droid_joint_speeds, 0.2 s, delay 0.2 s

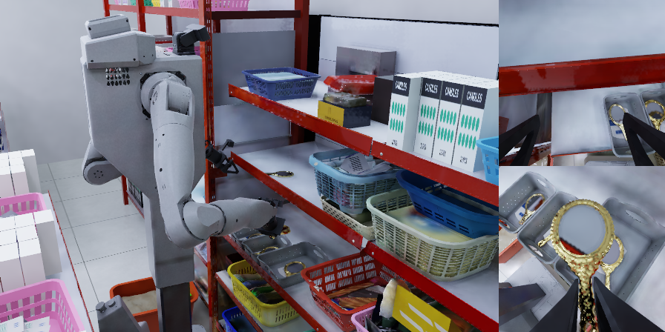R joints 20 -55 23 118 -32 -34 11, 369 -197 196, 41 49 -77, 71 -70 -6, 17. L joints -38 5 4 -136 5 46 0, 364 254 309, 78 1 -62, 0 -100 -1, 89. Camera -302 -1632 1050, 35 87 -34, 93 -37 0

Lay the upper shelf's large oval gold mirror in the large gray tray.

[-0.06, 0.16, 0.03, -0.19, 0.01, 0.01, -0.06, 1.00, 0.00, 0.00, 0.00, 0.00, 0.00, 0.00, 0.00, 0.01]
